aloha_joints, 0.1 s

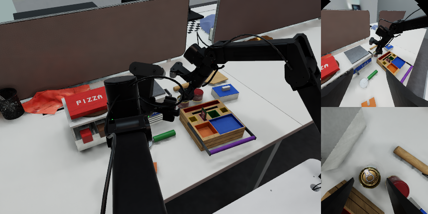R joints 21 133 114 -45 -4 -12, 505 -80 57, 34 24 -91, 58 -82 0, 74. L joints -14 59 46 -6 27 13, 327 145 249, 67 -66 -34, -70 -71 0, 74. Camera -113 349 631, 68 -35 -65, -45 -89 0
[-0.239, 1.030, 0.799, -0.113, 0.475, 0.229, 0.84, 0.359, 2.326, 1.988, -0.789, -0.073, -0.207, 0.84]

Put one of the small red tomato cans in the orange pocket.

[-0.239, 1.030, 0.799, -0.113, 0.475, 0.229, 0.85, 0.363, 2.354, 1.994, -0.772, -0.071, -0.202, 0.85]
